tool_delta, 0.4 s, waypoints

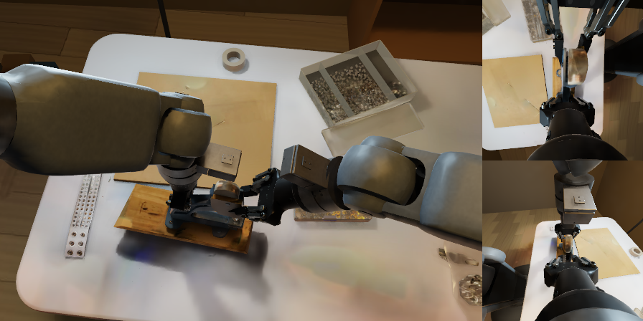R -11 721 253, -63 77 14, 19 -3 98, 27. L -108 787 275, -8 100 -1, -20 -2 -98, 19. Camera 925, 0 90 43, 100 0 0

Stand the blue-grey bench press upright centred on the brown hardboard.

R508510499489500511473 L494475495502499515481
